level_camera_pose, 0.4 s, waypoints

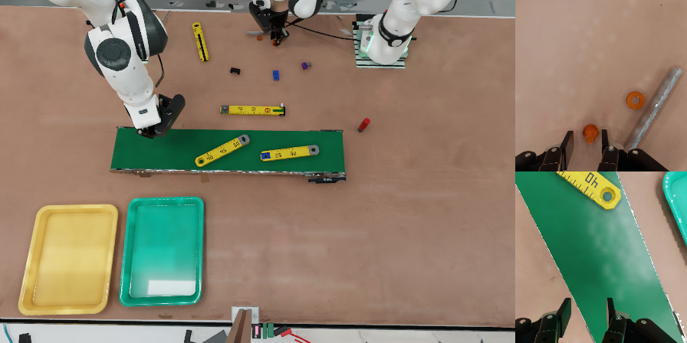R -292 874 433, 0 100 0, -44 0 -90, 43. L 84 1009 898, 0 100 0, -50 0 87, 34. Camera 1036, 1 95 32, 100 -1 0
R427719358500600500456500410043 L521752474500600500450500587034

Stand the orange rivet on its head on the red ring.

L521755475500600500451500587034
